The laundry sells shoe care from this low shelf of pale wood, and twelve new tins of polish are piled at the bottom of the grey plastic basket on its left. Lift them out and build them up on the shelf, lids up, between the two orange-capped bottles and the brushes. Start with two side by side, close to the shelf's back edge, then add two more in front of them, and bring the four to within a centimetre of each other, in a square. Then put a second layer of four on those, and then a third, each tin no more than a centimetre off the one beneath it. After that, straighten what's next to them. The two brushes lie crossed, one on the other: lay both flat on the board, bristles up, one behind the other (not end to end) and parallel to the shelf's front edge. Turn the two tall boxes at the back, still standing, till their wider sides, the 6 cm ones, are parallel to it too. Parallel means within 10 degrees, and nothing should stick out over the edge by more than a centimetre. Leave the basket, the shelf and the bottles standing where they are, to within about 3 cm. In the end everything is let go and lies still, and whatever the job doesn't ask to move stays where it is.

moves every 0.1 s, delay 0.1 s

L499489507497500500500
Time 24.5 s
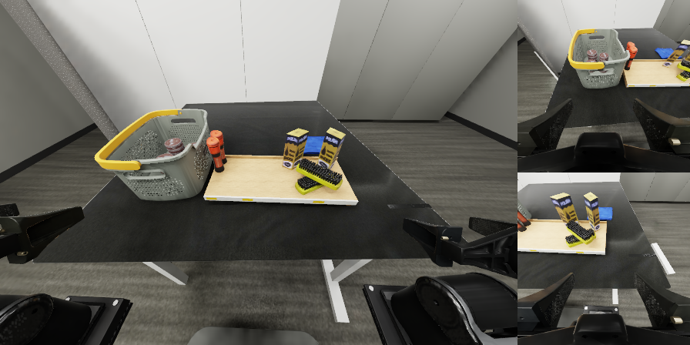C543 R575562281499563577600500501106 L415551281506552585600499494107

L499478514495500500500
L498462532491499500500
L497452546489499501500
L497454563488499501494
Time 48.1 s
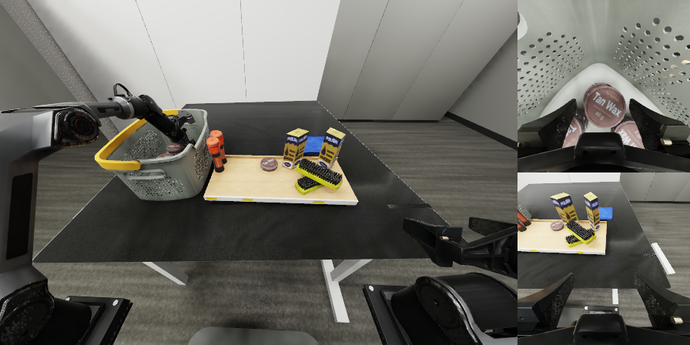C543 R575562281499563577600500501106 L424597389531589533574499432093

hold
hold
hold
hold
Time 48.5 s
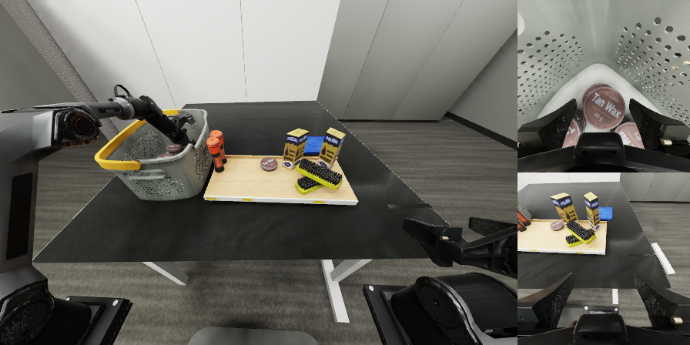C543 R575562281499563577600500501106 L424597389532589534574499433093

L500500499500499500460
L500500499500499500460
L500499500500500500460
L500498500500500501460
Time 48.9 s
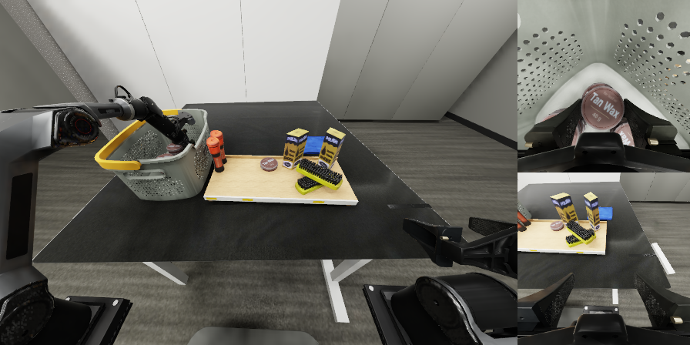C543 R575562281499563577600500501106 L424597389532589534574499433072

L500498500500500501460
L500498500500500500460
L500485500503500498490
L500472501506500495490
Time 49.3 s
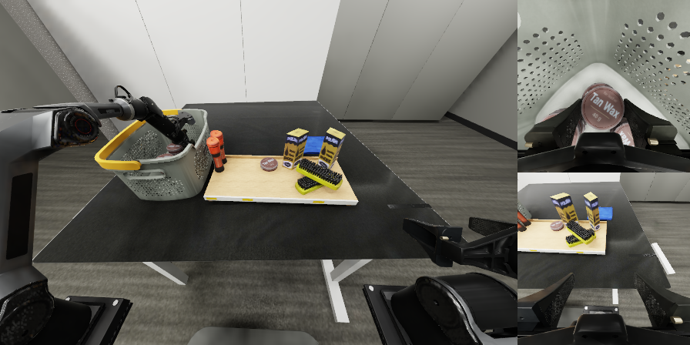C543 R575562281499563577600500501106 L424597389532589533574499433072

L501450501511500491490
L501430504515500488490
L504417504517501488490
L507413502516503488490
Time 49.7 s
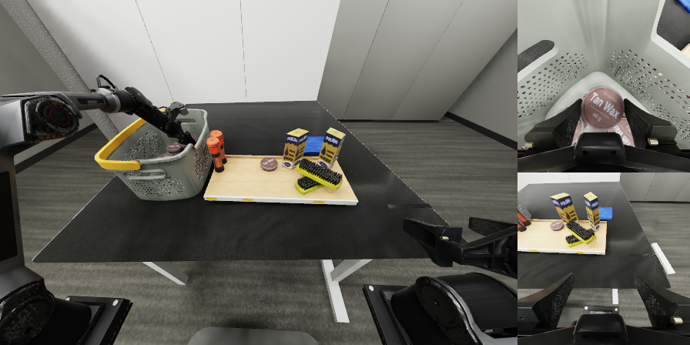C543 R575562281499563577600500501106 L424580389541580544575498434072

L521419494512506490490
L534424488509508491490
L552437481506509494490
L565449477504510496490
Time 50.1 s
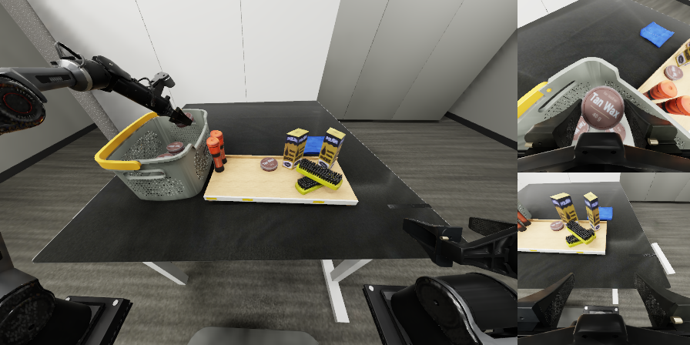C543 R575562281499563577600500501106 L431558388550571549571499429072

L574466473501509499490
L577481471499509501490
L575491469497507504490
L573497470497506505490
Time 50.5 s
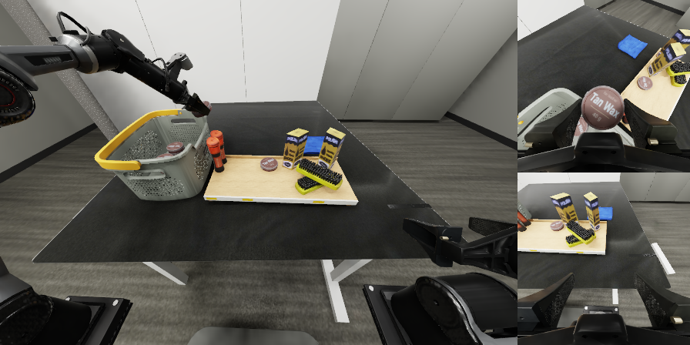C543 R575562281499563577600500501106 L456550378555571543562498422072

L572498472498504505490
L572496473499504504490
L566507476499503505490
L561520480499502505490
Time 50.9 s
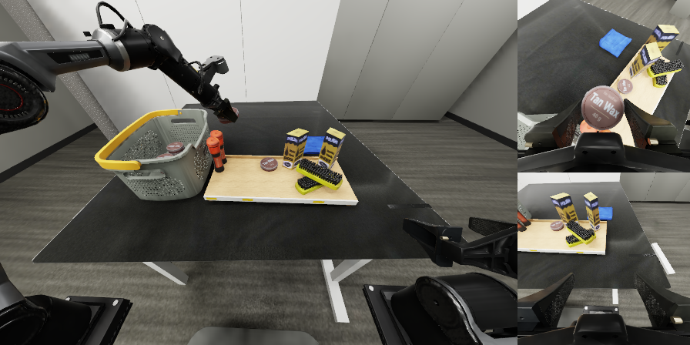C543 R575562281499563577600500501106 L480551368554577536557498418072

L540547489496501508490
L522566496495500510490
L507577500493499512490
L500581503493499513490
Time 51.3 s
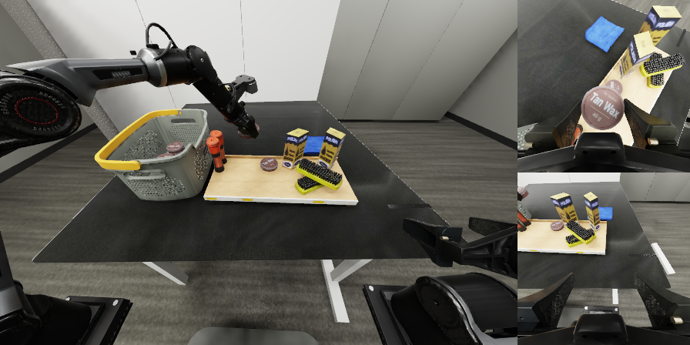C543 R575562281499563577600500501106 L490569363546584530556498417072

L499570503495499510490
L501559502498500507490
L502541502500500503490
L503528503
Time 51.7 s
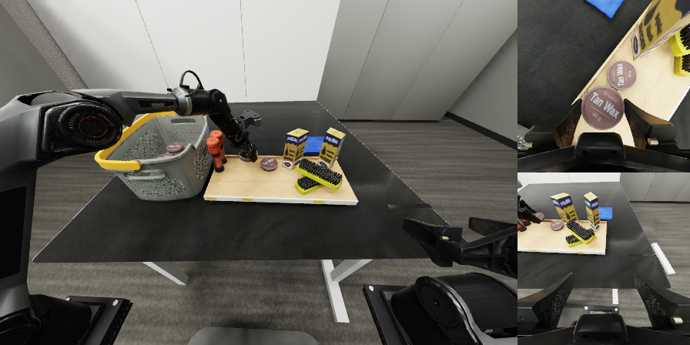C543 R575562281499563577600500501106 L489590363537589524557498418072

L503519502
L504514502
L504511501
L504509500
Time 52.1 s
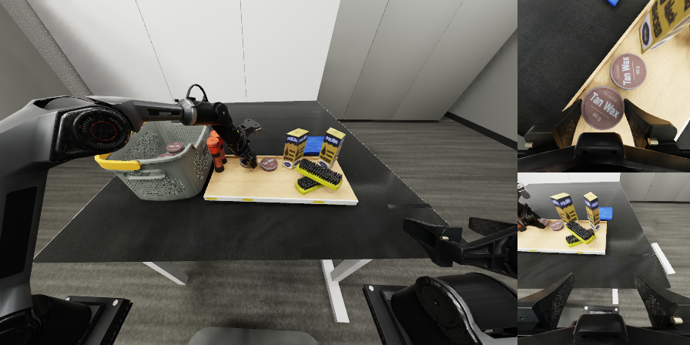C543 R575562281499563577600500501106 L489595364537589526558500418072

L504505500
L505503500
L505501500
L504501500
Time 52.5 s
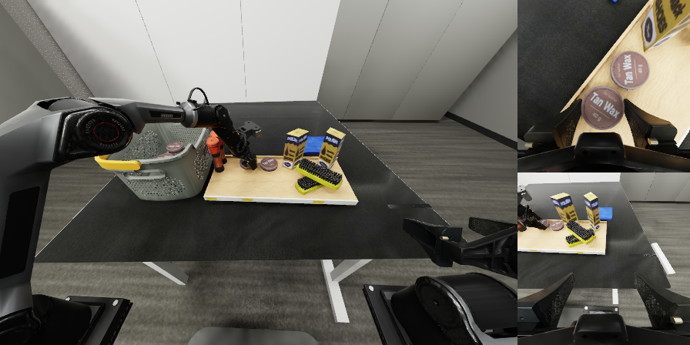C543 R575562281499563577600500501106 L488597364537590525558500418072

L504500500
L505500500
L504501500
L503500500
hold
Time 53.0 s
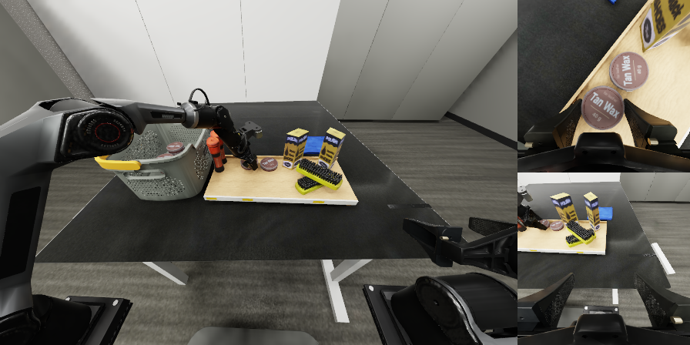C543 R575562281499563577600500501106 L489597363537589526557500418072

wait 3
L500502501
L500504500
L500504500500500500514
L499503500500500500513
